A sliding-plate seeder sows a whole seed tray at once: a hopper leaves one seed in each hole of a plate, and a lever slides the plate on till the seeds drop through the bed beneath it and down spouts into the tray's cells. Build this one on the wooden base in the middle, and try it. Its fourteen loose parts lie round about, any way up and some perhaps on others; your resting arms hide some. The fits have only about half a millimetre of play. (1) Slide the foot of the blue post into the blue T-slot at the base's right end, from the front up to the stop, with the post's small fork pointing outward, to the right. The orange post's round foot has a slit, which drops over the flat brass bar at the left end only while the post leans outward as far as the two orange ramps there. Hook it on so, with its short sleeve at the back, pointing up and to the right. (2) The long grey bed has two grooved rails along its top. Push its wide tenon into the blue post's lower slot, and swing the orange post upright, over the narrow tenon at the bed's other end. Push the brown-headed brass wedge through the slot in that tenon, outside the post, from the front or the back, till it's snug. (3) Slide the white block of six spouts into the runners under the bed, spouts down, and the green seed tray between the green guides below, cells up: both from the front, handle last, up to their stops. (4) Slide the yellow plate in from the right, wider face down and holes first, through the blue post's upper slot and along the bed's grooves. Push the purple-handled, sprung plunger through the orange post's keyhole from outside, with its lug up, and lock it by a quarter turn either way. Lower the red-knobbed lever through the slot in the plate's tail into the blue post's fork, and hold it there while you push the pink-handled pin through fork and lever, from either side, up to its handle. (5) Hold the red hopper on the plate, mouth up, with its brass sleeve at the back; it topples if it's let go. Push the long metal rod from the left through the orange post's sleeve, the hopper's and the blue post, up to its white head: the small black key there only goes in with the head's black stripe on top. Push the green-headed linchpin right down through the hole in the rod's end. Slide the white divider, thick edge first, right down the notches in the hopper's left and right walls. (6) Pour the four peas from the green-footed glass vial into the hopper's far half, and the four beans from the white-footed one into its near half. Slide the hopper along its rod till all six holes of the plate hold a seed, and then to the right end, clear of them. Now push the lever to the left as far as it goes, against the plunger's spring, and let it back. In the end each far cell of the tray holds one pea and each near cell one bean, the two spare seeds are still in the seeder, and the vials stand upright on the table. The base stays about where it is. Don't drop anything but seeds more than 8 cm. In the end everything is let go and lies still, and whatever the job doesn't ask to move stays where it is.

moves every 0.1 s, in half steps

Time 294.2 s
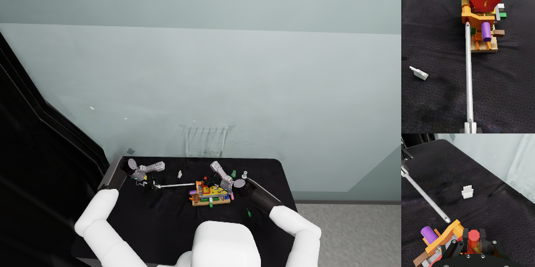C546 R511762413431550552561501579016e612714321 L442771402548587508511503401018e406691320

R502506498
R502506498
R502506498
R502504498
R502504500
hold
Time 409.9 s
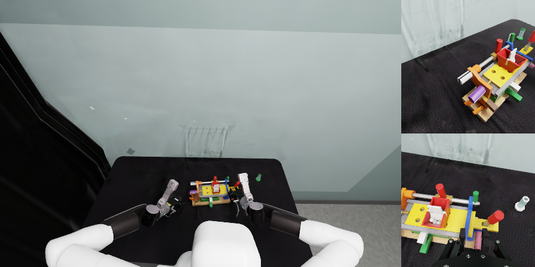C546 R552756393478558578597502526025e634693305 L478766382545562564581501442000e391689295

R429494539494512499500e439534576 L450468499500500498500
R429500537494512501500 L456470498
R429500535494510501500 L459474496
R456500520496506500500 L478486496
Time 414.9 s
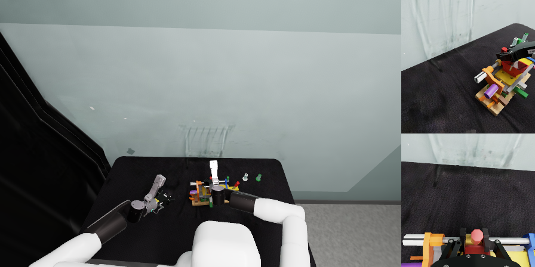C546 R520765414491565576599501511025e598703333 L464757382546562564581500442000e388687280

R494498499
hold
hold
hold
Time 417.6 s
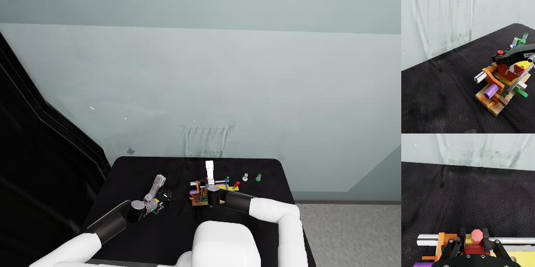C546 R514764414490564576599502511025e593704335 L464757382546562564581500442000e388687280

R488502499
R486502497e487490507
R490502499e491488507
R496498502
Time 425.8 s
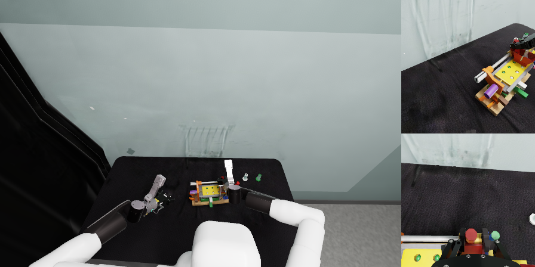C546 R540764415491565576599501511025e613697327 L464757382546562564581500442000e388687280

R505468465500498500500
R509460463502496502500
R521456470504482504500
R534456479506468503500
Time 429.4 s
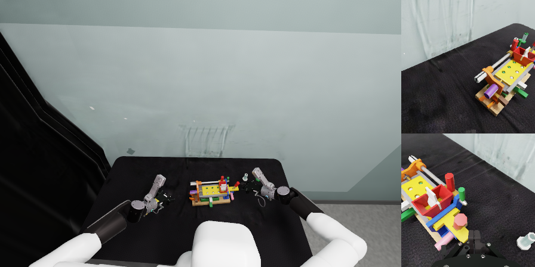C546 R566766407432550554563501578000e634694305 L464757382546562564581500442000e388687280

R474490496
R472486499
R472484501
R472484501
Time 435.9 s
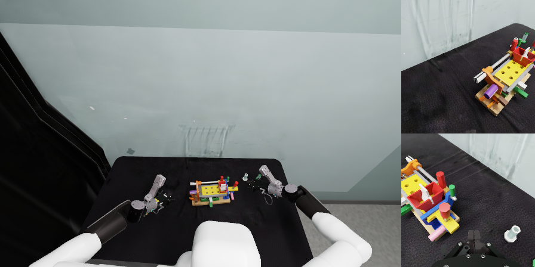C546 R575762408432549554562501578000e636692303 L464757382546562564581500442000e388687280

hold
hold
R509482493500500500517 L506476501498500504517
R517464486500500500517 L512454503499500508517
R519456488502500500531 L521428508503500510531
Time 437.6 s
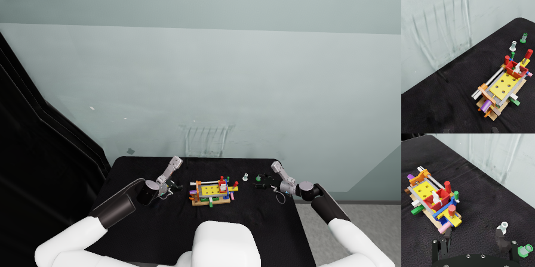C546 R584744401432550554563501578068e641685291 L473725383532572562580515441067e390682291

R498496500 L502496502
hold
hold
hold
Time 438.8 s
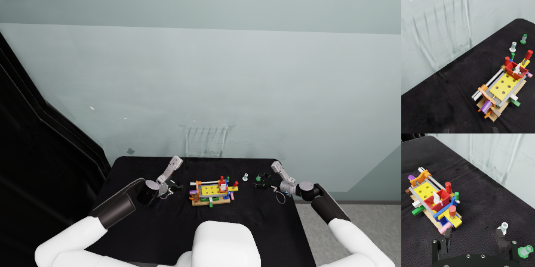C546 R584744401432549554562501578068e641685291 L474725383532571562580515442067e390682292

done
